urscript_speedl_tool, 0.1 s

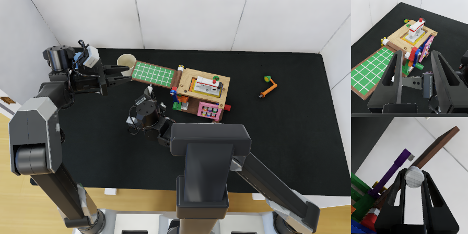R -103 816 444, -14 32 94, -62 -77 16, 20. L -154 654 420, 94 18 28, 31 -17 -94, 37. Camera 968, -1 92 39, 100 1 0

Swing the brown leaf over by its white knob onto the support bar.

speedl(in_tool([0.008, -0.012, 0.005, -0.02, 0.02, 0.06]), a=5) # right
rq_move(255) # right
speedl(in_tool([0.000, 0.000, 0.000, 0.00, 0.00, 0.00]), a=5) # left
rq_move(153) # left
